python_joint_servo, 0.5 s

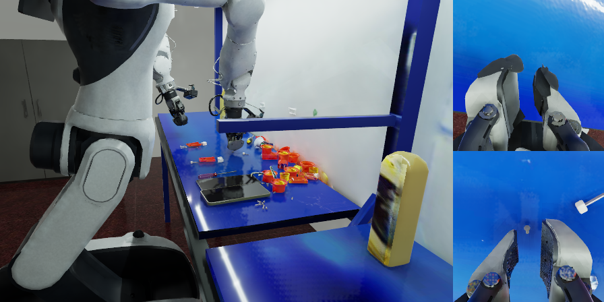R joints 8 -102 -46 -73 73 44 24, 336 57 19, 0 -1 -100, 22 -98 1, 17. L joints -48 -23 113 -134 -45 13 28, 196 340 62, 39 -11 -92, 35 -90 25, 8. Camera 29 -947 324, 26 92 -29, 96 -27 1
right.servo_j([0.137, -1.780, -0.807, -1.266, 1.282, 0.764, 0.416])
right.gripper.move(0.017)
left.servo_j([-0.842, -0.406, 1.978, -2.334, -0.788, 0.231, 0.490])
left.gripper.move(0.008)

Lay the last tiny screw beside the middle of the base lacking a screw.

right.servo_j([0.112, -1.789, -0.822, -1.242, 1.272, 0.751, 0.421])
right.gripper.move(0.016)
